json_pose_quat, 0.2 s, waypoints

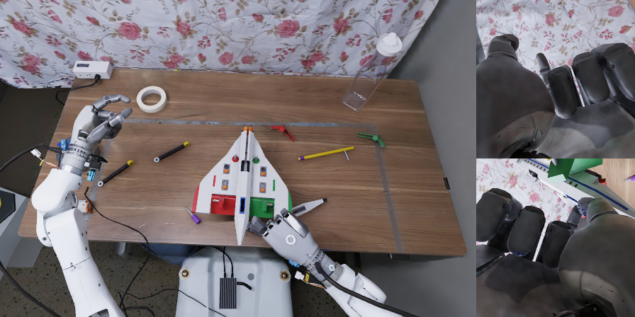R 317 -54 198, 53 40 -75, -60 -45 -66, 0, tips -30 -163 225, -30 -167 226, -13 -144 135, 8 -147 132, 28 -154 129. L 574 289 349, 35 -94 3, 91 33 -25, 30, tips -60 146 225, -60 185 225, -25 147 126, -5 154 128, 13 161 121. Camera 149 4 947, 43 0 -90, 2 -100 1
{"right": {"position": [0.317, -0.054, 0.198], "rotation": [0.317, -0.836, 0.420, -0.155], "gripper": 0.000, "thumb": [-0.030, -0.163, 0.225], "index": [-0.030, -0.167, 0.226], "middle": [-0.013, -0.144, 0.135], "ring": [0.008, -0.147, 0.132], "little": [0.028, -0.154, 0.129]}, "left": {"position": [0.574, 0.289, 0.349], "rotation": [0.533, 0.322, 0.619, -0.479], "gripper": 0.030, "thumb": [-0.060, 0.146, 0.225], "index": [-0.060, 0.185, 0.225], "middle": [-0.025, 0.147, 0.126], "ring": [-0.005, 0.154, 0.128], "little": [0.013, 0.161, 0.121]}}

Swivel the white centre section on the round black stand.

{"right": {"position": [0.310, -0.045, 0.178], "rotation": [0.320, -0.836, 0.419, -0.152]}, "left": {"rotation": [0.533, 0.322, 0.619, -0.478], "gripper": 0.033, "thumb": [-0.060, 0.147, 0.225], "index": [-0.060, 0.184, 0.225]}}
